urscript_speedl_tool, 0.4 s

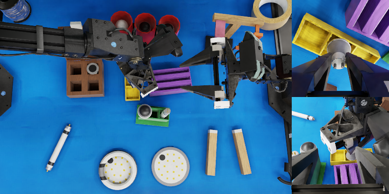R 111 568 150, -96 28 -1, -1 0 100, 46. L -5 706 186, 0 100 0, 54 0 -84, 16. Camera 757, 4 98 17, 100 -4 0

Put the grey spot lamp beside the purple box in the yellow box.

speedl(in_tool([0.000, 0.000, 0.000, 0.00, 0.00, 0.00]), a=5) # right
rq_move(59) # right
speedl(in_tool([0.003, 0.001, -0.031, 0.00, 0.00, 0.00]), a=5) # left
rq_move(217) # left
